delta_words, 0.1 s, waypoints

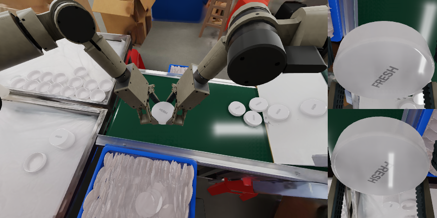R 15 416 225, -37 93 1, -2 0 -100, 75. L -26 421 227, 38 92 -3, 4 2 100, 73. Base. Head 0 60. Camera 637, 0 87 50, 100 0 0

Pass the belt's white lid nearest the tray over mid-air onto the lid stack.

R right 18 up 13 near 3 tipaway 0 close 1 L left 1 down 1 tipaway 0 close 17 B500500500 E500499
